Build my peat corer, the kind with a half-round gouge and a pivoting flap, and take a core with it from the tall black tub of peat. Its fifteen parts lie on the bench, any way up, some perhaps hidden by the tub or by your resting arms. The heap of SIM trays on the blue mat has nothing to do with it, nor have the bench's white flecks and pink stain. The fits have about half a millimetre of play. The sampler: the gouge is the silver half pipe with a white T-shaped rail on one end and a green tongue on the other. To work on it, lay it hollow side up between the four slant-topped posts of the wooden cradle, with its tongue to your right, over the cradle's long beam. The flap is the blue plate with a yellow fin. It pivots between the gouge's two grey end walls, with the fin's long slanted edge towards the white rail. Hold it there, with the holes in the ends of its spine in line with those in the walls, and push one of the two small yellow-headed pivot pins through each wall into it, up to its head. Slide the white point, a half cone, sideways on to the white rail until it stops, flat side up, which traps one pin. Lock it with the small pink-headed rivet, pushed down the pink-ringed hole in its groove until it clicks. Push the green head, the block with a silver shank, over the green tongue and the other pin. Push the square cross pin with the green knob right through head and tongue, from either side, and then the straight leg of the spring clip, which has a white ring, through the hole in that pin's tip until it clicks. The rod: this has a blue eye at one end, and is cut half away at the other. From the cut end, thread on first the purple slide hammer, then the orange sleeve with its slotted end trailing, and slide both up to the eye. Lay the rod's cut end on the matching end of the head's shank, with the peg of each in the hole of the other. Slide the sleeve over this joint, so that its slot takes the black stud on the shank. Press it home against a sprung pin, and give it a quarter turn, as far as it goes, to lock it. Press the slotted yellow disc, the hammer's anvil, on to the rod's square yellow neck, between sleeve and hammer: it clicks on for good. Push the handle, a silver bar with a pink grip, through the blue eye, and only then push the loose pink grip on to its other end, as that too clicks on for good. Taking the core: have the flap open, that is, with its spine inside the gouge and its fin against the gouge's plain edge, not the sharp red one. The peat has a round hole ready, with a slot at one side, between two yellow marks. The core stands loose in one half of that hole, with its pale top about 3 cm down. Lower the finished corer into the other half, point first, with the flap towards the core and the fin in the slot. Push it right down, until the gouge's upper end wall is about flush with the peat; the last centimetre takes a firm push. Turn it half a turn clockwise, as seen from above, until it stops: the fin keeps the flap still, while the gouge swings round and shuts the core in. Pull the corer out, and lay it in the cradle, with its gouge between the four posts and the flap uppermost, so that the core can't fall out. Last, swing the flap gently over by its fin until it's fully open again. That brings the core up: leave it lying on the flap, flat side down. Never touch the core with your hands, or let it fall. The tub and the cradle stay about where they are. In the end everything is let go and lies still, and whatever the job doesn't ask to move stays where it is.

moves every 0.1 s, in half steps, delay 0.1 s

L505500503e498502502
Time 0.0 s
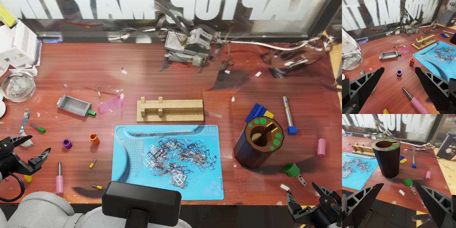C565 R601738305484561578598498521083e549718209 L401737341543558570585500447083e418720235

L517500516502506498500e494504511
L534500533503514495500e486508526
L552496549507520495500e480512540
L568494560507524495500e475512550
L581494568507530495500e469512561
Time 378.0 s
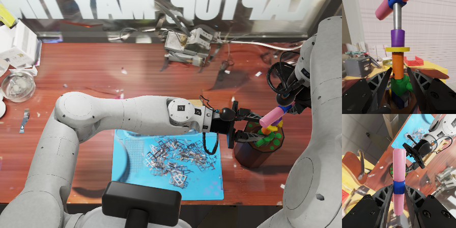C565 R576683343498600500441498581024e554594271 L575716342599500483483501401043e443681336

L455500511e459498498
L488498502
hold
hold
hold
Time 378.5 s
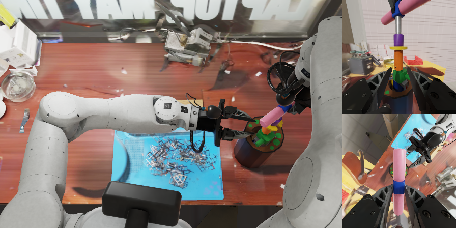C565 R576683343498600500441498581024e555594271 L568716344599500484484501401043e434681336

R500504498
R498508498
R495510497498500500490e533508493
R495510497e541510492
R493512497
R495512495496500501490
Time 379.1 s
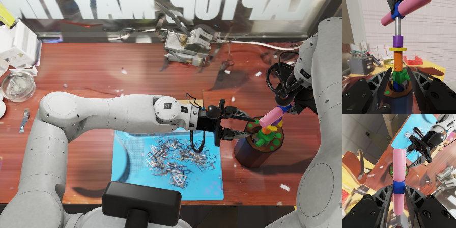C565 R576684343499600501441499581024e560595269 L568716344599500484484501401043e434681336

R495514493e526510500
R495518493e532512497
R495520491
R494520489494500501490
R494520489492500501490
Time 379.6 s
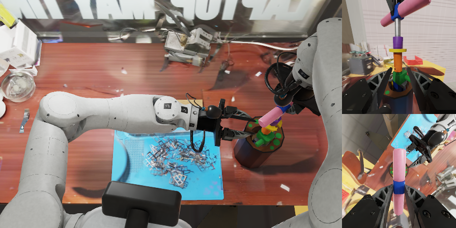C565 R576685343499600501441499581024e564596269 L568716344599500484484501401043e434681336

R494522489492498501490e523510505
R495518491e526512500
R495516491
R496514490
R496514490
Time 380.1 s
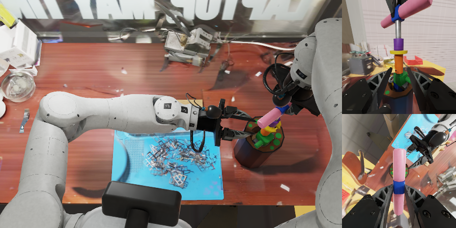C565 R576686343499600499441500581024e566597269 L568716344599500484484501401043e434681336

R496514490
R496514490
R496514490
R496514490
R496514490
R497512494498516500490
R497508496500532500490
R499506494500536500490
R499506496500536500490
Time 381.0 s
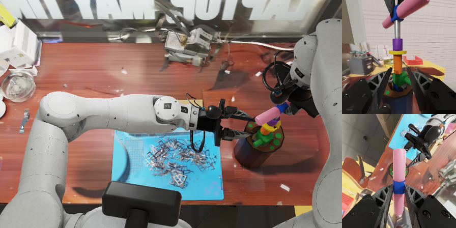C565 R576686344499600501457499590024e564596269 L568716344599500484484501401043e434681336

R499506496498536500490
R499506496498538500490
R499506496498538500490
R499506496498536500490
R497506496498536500490
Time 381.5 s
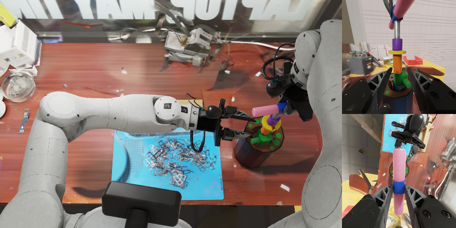C565 R576686344499600501491499600024e560595269 L568716344599500484484501401043e434681336

R497506494498536500490
R499506494498536500490
R499506494498536500490
R499506494498538500490
R499506494498538500490
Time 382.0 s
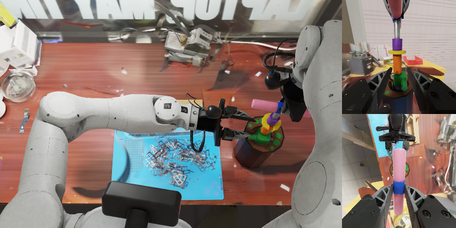C565 R576686343500600501526499597024e557594270 L568716344599500484484501401043e434681336

R499506496498536500490
R499506496498536500490
R499506496500536500490
R499506496500536500490
R499506496498536500490
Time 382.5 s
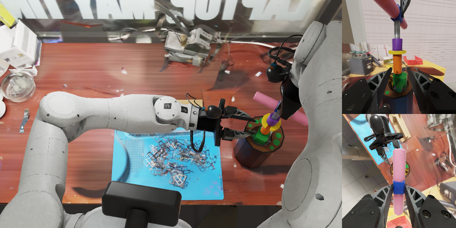C565 R576686343500600502557499582024e553594271 L568716344599500484484501401043e434681336

R499506496498538500490
R502506498498538500490
R501506496498536500490
R502506498498536500490
R500506498498536500490
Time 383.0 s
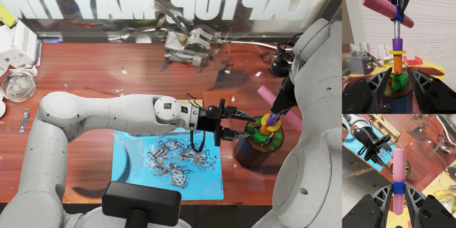C565 R576686343500600501582500558024e550593272 L568716344599500484484501401043e434681336

R500506498498536500490
R501506496500538498490
R501506496500538498490e466500513
R501506494498536500490e459502521
R503506495496536501490
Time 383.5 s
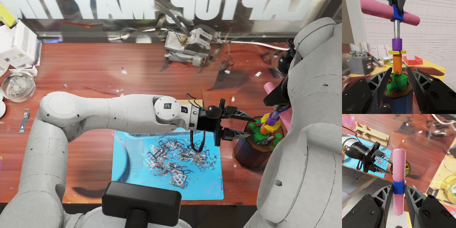C565 R575686343500600502596500526024e544593274 L568716344599500484484501401043e434681336

R505506495498538498490
R501506496498522498490e468506517
R501506494e480504513
R501508496
R501506496
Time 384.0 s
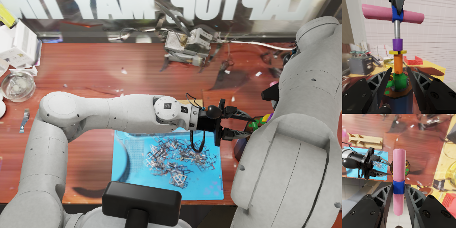C565 R576686343501600501599499510024e538594277 L568716344599500484484501401043e434681336

R501506496
R501506496
R501506496
R501506496
R500502498
R500500500
R500500500500500500515
R500500500500500500515e483502507
R500500498500500500512e483502507
hold
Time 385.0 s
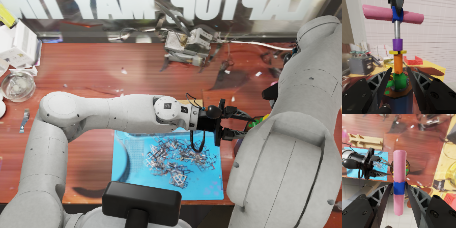C565 R576686344501600501599499510038e537594278 L568716344599500484484501401043e434681336

hold
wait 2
R498480500
R498456500
R501442504502500500507
R501442504502500500507e471500498
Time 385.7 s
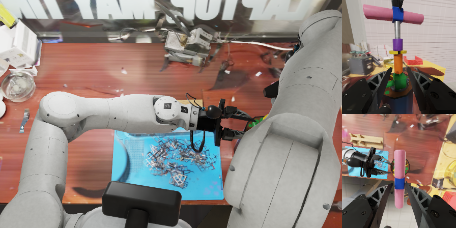C565 R576679343501600500599499510041e536594277 L568716344599500484484501401043e434681336

R501466504e471504507
R506488501
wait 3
R504500499e500500498
R515500494499496496500e503498495
R528498487498492490500e505496493
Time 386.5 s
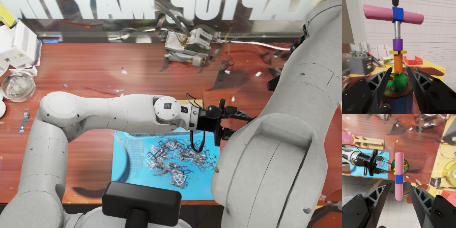C565 R576675343502600501599498511044e533594277 L568716344599500484484501401043e434681336

R540498482498490486500e508494487
R549496478498488484500e512494484
R559494475495484481500e515492481
R569492473495478479500e517492479
R573490474496474476500e518492475
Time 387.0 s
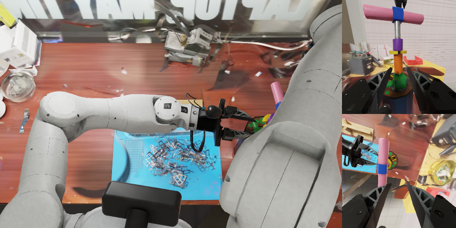C565 R590674337518598499596483524044e536592273 L568716344599500484484501401043e434681336

R577486476496474472500e520490471
R578484478494470473500e521492468
R576482484494464473500e523492468
R573478491494460473500e525492464
R567476500494458473500e526494461
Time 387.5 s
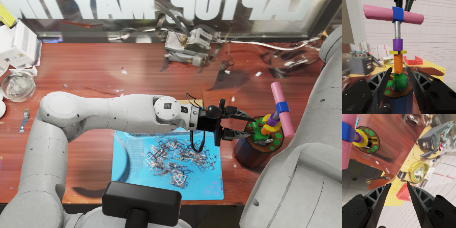C565 R613668332546589503573460555044e541590265 L568716344599500484484501401043e434681336

R558478507496454472500e526494459
R547480515496450474500e526496458
R536480523494448477500e528498457
R523482531494446477500e530500459
R508486535495444479500e528502457
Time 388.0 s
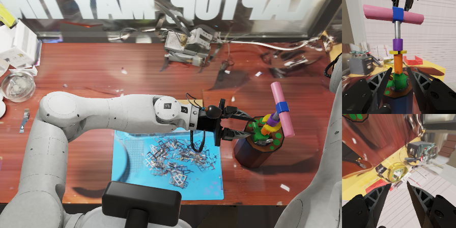C565 R626662337561575525528451582044e548590254 L568716344599500484484501401043e434681336

R490492538493442483500e528504457
R476496538493442483500e528506457
R463500538494442485500e528508457
R451506534492442487500e528510459
R442510529492442489500e526510459
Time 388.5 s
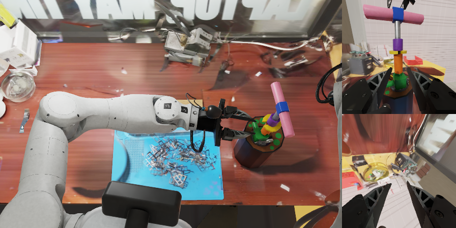C565 R620661347552568551472457586044e555591244 L568716344599500484484501401043e434681336

R433514523493442491500e524512462
R429518513491446491500e525514464
R428520507491450493500e525514466
R427520501491452493500e523514468
R430522493489454494500e520514471
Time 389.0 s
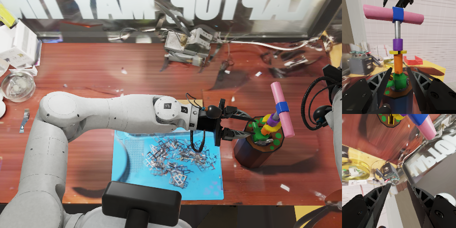C565 R602665350529570565430469565044e561594235 L568716344599500484484501401043e434681336

R434522490489458494500e518514475
R441520487491464495500e519514477
R447520484491468495500e517514479
R455518483491472495500e513512482
R461516484493476497500e512510486
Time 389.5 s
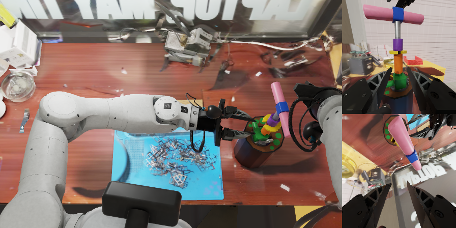C565 R588671346513576564411480541044e565597229 L568716344599500484484501401043e434681336

R472512486496482499500e508508489
R480508491496488499500e507506493
R489506494498494498500e506504497
R492502499e504502497
hold
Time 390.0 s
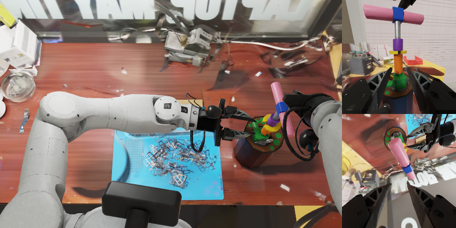C565 R584673343508578563407483533044e567599227 L568716344599500484484501401043e434681336

hold
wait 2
R496500503498494500500e505502503
R486504504495484495500e511502508
R479510507495472491500e518504513
R471516507490462487500e523506519
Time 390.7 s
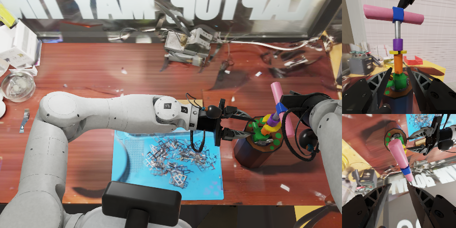C565 R581674344504579561403487522044e569599229 L568716344599500484484501401043e434681336

R472522500486458486500e526508522
R475524496486458486500e526508522
R484524490486466488500e525508520
R491518491487474492500e521508517
R495510495491484495500e512504512
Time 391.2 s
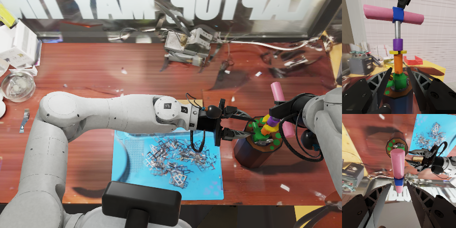C565 R576680343495586551400499491044e574601233 L568716344599500484484501401043e434681336

R500504500498494498500e505502505
hold
hold
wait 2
R503510506e503500508
R502528516500504502500e513504520
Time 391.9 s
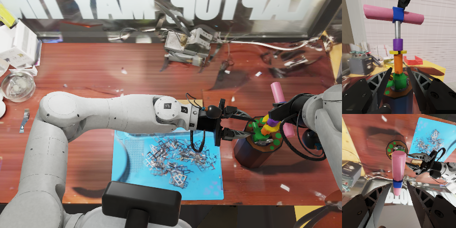C565 R575681343494587549401501486044e576602235 L568716344599500484484501401043e434681336

R502534516e516506524
R499520506e508504513
R498506500
hold
hold
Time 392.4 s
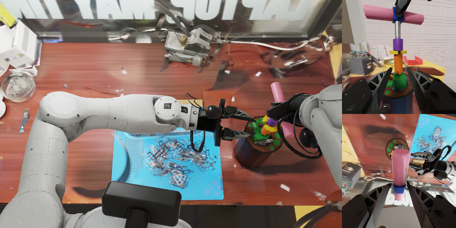C565 R576685345494587549401500488044e578602238 L568716344599500484484501401043e434681336

hold
R498500500500500500460
R498500500500500500460
R500500500500502500471
R500500500500502500477
R500500500500500500477
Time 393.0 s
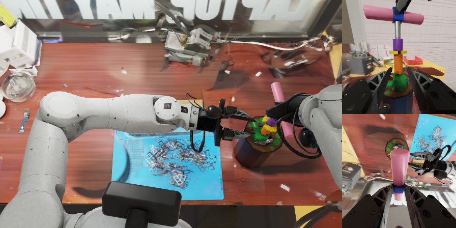C565 R576685345494587549401500489024e576601238 L568716344599500484484501401043e434681336

R500500500500500500477
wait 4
R500502500500516500490
R498502500500530500490
R498504498498534498490
R498504500498534498490
R498504498500534498490
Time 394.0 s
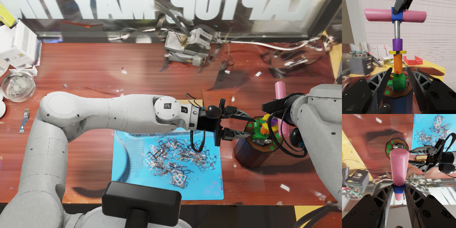C565 R576685345506587549401499514024e568596240 L568716344599500484484501401043e434681336

R499504496500534498490
R499504496498534498490
R500504498498534498490
R500504498498532498490
R499504496498534500490
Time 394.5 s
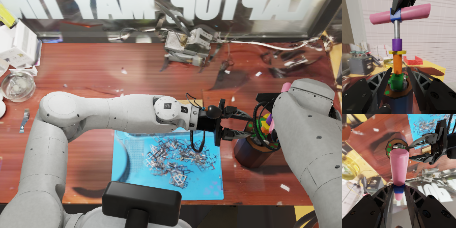C565 R576685345522587544411500546024e554591247 L568716344599500484484501401043e434681336

R502504498498534500490
R500504498498534498490
R500504498498534498490
R500504498498534500490
R500504498500534500490
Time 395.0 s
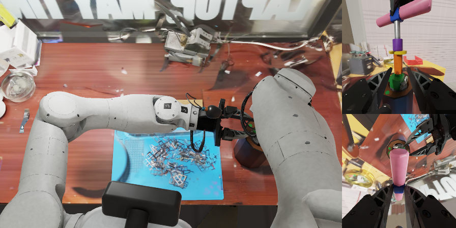C565 R577685345536587534431500573024e542589254 L568716344599500484484501401043e434681336

R500504498500534500490
R498504498498534500490
R498504500498534500490
R498504500498534500490
R498504500498534500490
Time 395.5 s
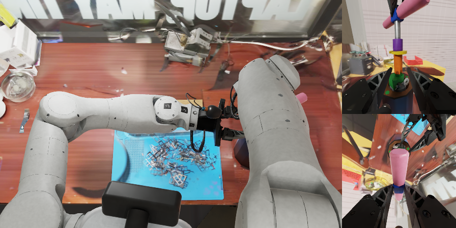C565 R577685344545587521459500591024e535589261 L568716344599500484484501401043e434681336

R498504500498518500490
R500500500500500500490
R500500500500500500490
hold
hold
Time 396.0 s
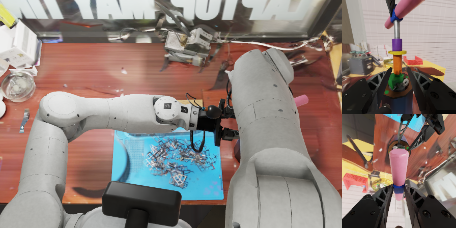C565 R577685344546587517466500594024e533590264 L568716344599500484484501401043e434681336

hold
hold
R500500500500500500515
R500500500500500500515
R500500500500500500512
hold
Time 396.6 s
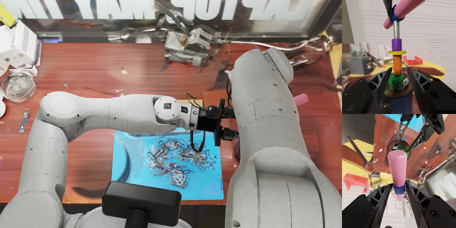C565 R577686344546587517466500594038e533590265 L568716344599500484484501401043e434681336

hold
hold
hold
R490480498
R479460493
R473448496502500500507
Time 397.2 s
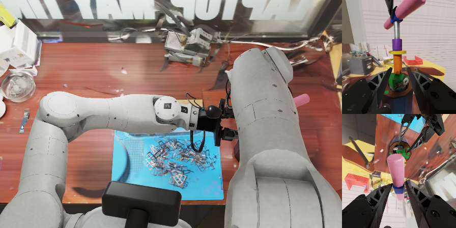C565 R575682343546587516467501594038e533590263 L568716344599500484484501401043e434681336

R475448496502500500507
R484468500
R494488503
hold
hold
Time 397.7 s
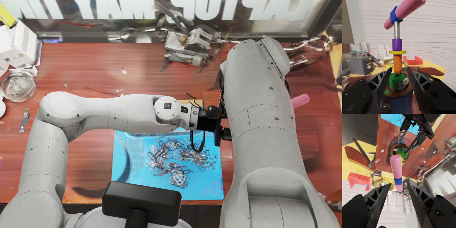C565 R572676342547587516467500594044e531589258 L568716344599500484484501401043e433679336

L486500504502500502500e492490501
L452500516505502509500e464460506
L404494531509502517500e432424507
L365482545509498521500e404396497
L343466547507494519500e387384479
L344450538502490516500e386390459
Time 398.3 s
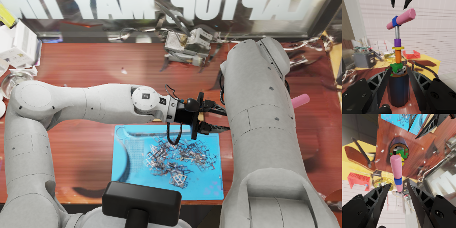C565 R572676342547587516467500594044e531589258 L547715349598512483482503402043e420666335

L362442526497486509500e396408445
L395444512496488503500e417434446
L436462504498492500500e447462462
L476480504e479484483
L494494501
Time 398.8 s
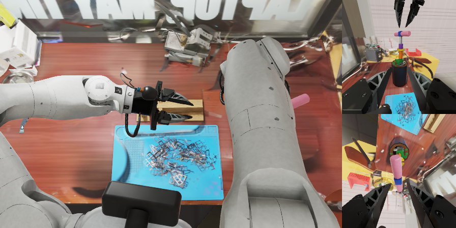C565 R572676342547587516467500594044e531589258 L520704353598517491491500400043e400648326

hold
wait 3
R515498504504498499500e508500497
R554492510512494496500e522498486
R594492508517492495500e541496475
R609500501522490497500e554496469
